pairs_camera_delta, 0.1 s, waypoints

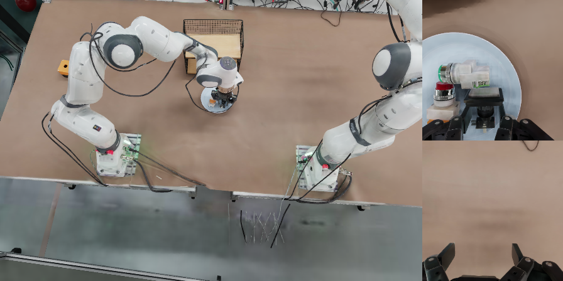R 578 -570 1021, 4 36 93, 100 -1 -4, 83. L 69 -208 1311, -1 31 95, 97 22 -6, 40. Camera 1209, 0 -30 -95

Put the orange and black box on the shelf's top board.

R: position x=+0 y=+0 z=+0 | L: position x=-8 y=-15 z=-36 rotation rx=+0.5 ry=+0.3 rz=-0.5 grip=+1
